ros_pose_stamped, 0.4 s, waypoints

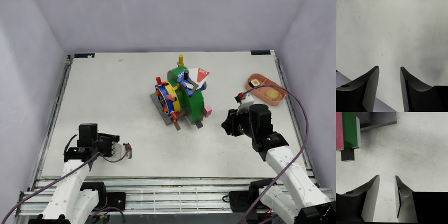R 271 -202 134, 72 40 -56, 33 -92 -22, 25. L 228 284 73, 53 -30 -79, -82 8 -57, 35. Camera -165 18 971, 51 2 -86, -1 -100 -2
right_pose: {position: {x: 0.2709, y: -0.2017, z: 0.1343}, orientation: {x: -0.878, y: -0.101, z: -0.433, w: 0.177}}
right_gripper: {position: 0.0250}
left_pose: {position: {x: 0.2281, y: 0.2840, z: 0.0730}, orientation: {x: -0.609, y: 0.725, z: -0.302, w: 0.110}}
left_gripper: {position: 0.0347}

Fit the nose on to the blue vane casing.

right_pose: {position: {x: 0.2861, y: -0.2555, z: 0.1261}, orientation: {x: -0.897, y: -0.231, z: -0.343, w: 0.157}}
right_gripper: {position: 0.0242}
left_pose: {position: {x: 0.1927, y: 0.3306, z: 0.0789}, orientation: {x: -0.677, y: 0.708, z: -0.162, w: 0.118}}
left_gripper: {position: 0.0409}
